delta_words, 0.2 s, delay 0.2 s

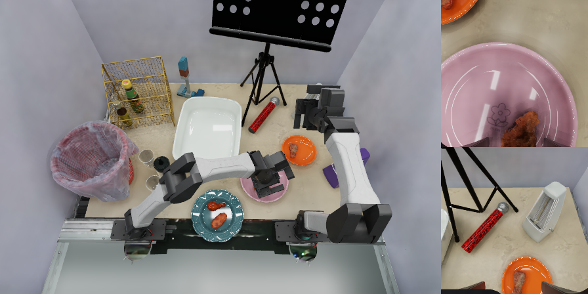R 308 724 507, 0 67 75, 100 1 -1, 74. L 151 932 339, 33 94 9, 27 0 -96, 73. Camera 954, 0 87 49, 100 0 0

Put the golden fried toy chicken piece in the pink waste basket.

R right 0 tipaway 0 L right 1 up 2 near 1 tipaway 0 close 42
